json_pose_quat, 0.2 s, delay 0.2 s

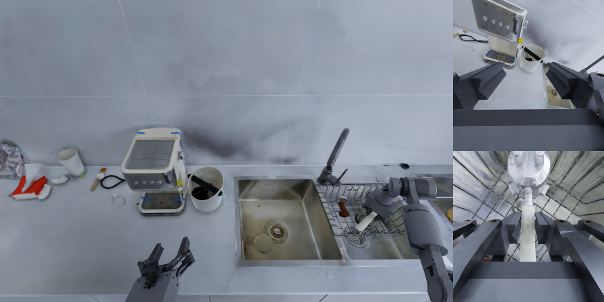R 615 -654 128, 24 -34 -91, -82 -58 0, 21. L 363 146 408, 91 -6 -40, 7 -95 31, 66. Base. Camera 105 2 992, 73 0 -68, 0 -100 0
{"right": {"position": [0.615, -0.654, 0.128], "rotation": [0.098, 0.867, -0.450, 0.190], "gripper": 0.021}, "left": {"position": [0.363, 0.146, 0.408], "rotation": [0.113, 0.829, 0.118, 0.534], "gripper": 0.066}, "base": [0.000, 0.000, 0.000]}

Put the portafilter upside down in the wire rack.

{"right": {"position": [0.616, -0.654, 0.114], "rotation": [0.096, 0.866, -0.451, 0.191], "gripper": 0.000}, "left": {"rotation": [0.114, 0.829, 0.119, 0.534]}}
